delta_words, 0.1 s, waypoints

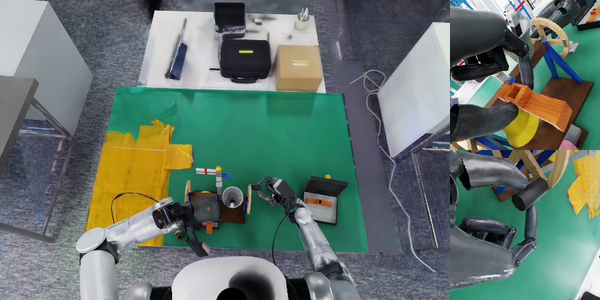R 141 1179 370, -98 21 5, 7 9 99, 20, tips 66 134 62, 40 128 141, 26 99 68, 2 107 71, -20 113 68. L -54 1159 238, 7 99 11, -100 7 2, 17, tips 47 -127 81, 6 -128 146, -8 -97 68, -29 -99 69, -49 -98 67. Camera 1326, 1 91 41, 100 -1 0

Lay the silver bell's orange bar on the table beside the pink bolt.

R right 0 tipaway 0 close 20t500500500i500500500 L right 46 down 97 near 38 tipnear 6 cw 2 tipleft 4 close 17t500500501i500500500
